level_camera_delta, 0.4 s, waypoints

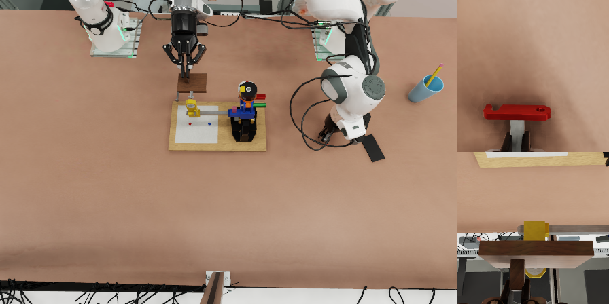R -132 646 475, 0 49 -87, 100 -3 -2, 12. L 380 920 382, -2 100 1, -45 -1 -89, 12. Camera 936, 0 95 32, 100 0 0

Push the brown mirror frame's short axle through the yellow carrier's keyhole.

R499501495501499501488 L499456500499507500488
